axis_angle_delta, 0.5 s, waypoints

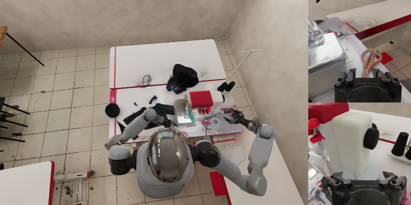R 298 -578 148, 70 41 -58, 50 -87 -1, 102. L 229 -160 33, -32 -75 -57, -89 45 -8, 44. Camera -26 36 1285, 39 -2 -92, -9 -100 -2

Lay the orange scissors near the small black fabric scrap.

left position: -1.5 -1.7 -1.4; rotation: 0.33 0.64 -0.69 5.9; gripper: 4.3
